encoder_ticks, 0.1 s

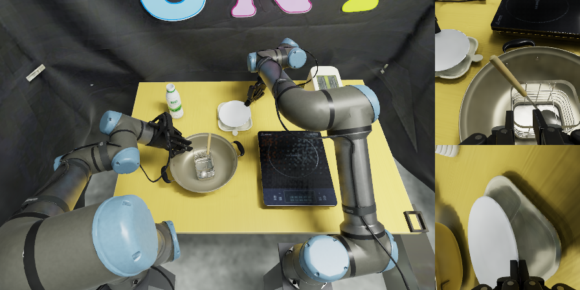R joints -80 -146 -53 -102 130 -43, 690 -146 52, -47 58 -66, 44 -50 -75, 3. L joints -72 -79 -138 -56 47 95, 401 100 153, 16 -69 -71, -97 -23 0, 23. Camera -118 -33 999, 53 2 -85, 0 -100 -2
1138,387,1446,889,3532,1555,3,1227,1147,476,1414,2579,3131,23

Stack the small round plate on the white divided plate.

1139,385,1441,894,3532,1555,0,1227,1147,476,1414,2579,3131,22
